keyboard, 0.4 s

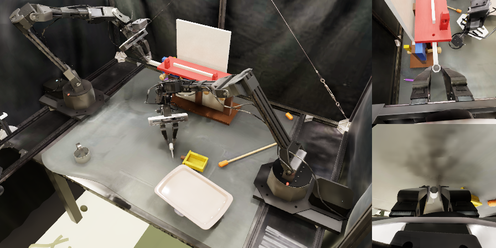R -57 821 785, 10 85 -51, 98 -1 17, 13. L -161 638 1104, 62 72 -33, -48 2 -87, 19. Camera 855, 0 68 74, 100 0 0

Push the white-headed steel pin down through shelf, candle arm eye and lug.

R> a4 r81 w30 i11 q5 j8 x13 L> s1 x19
